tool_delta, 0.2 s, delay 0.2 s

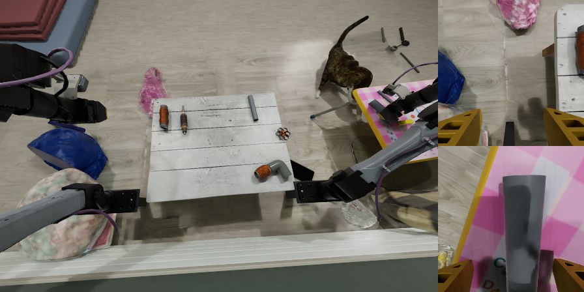R 766 584 387, -1 99 14, 83 -7 55, 65. L -384 434 260, -3 92 40, 100 1 6, 50. Camera 615, 2 94 34, 100 -2 0

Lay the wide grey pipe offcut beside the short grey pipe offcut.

R501507526497501500501 L500500500500500500501
